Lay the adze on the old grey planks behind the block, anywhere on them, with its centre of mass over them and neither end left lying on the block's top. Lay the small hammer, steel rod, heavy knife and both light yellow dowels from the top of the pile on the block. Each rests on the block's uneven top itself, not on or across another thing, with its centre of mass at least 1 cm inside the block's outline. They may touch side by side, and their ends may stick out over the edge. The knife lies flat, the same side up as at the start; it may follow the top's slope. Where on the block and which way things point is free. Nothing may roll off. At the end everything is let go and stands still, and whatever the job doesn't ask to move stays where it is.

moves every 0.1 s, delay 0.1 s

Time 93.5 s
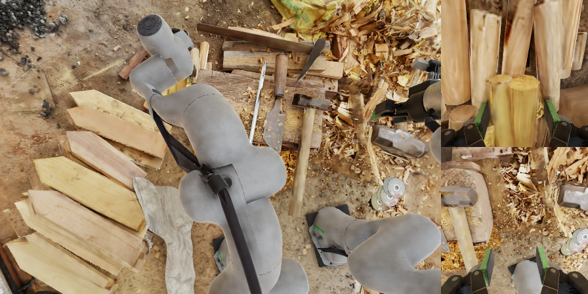C582 R632677291499600500599501484060e657597174 L481750341517599498598483487076e517633245

L499502501
L499502500
L500502499
L500502498
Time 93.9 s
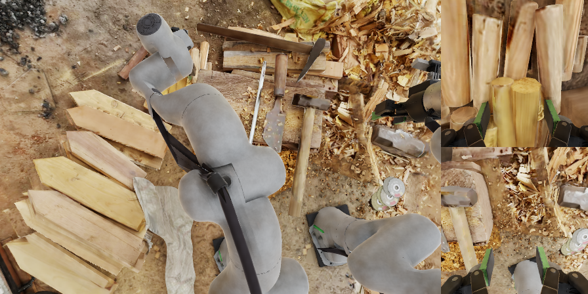C582 R632677291499600500599501484060e657597174 L481750342517599498598483487076e516633246

L501502498
L501502498
L501502498
L501499498
L500497498
L500497498499500499488
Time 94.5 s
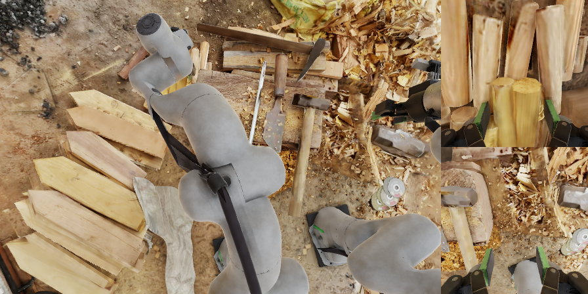C582 R632677291499600500599501484060e657597174 L480750342517599498598483487076e516633246

L500497498499500499488
L501497498499500499489
L502498497
L502498497
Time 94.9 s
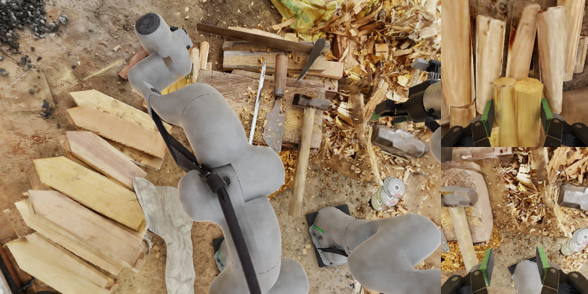C582 R632677291499600500599501484060e657597174 L480749342517599499598483487064e516633246

L502498497
L501498497
L501498498
L500498499
